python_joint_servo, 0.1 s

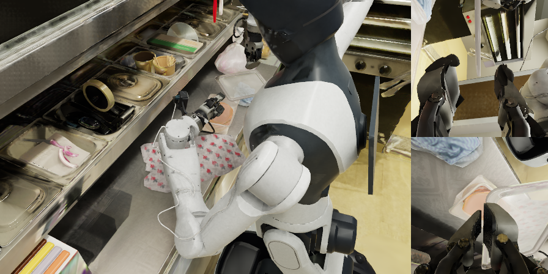R joints -63 45 69 -118 -150 45 -67, 257 -394 190, -1 14 -99, -80 59 10, 1. L joints 54 -74 -44 -103 -23 7 -53, 288 -152 175, -19 -98 -1, -23 4 97, 36. Camera -47 676 843, 31 -65 -69, -90 -43 0
right.servo_j([-1.094, 0.784, 1.212, -2.064, -2.616, 0.785, -1.167])
right.gripper.move(0.001)
left.servo_j([0.944, -1.297, -0.776, -1.797, -0.407, 0.115, -0.917])
left.gripper.move(0.036)

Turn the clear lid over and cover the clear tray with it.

right.gripper.move(0.000)
left.servo_j([0.923, -1.354, -0.743, -1.763, -0.382, 0.126, -0.895])
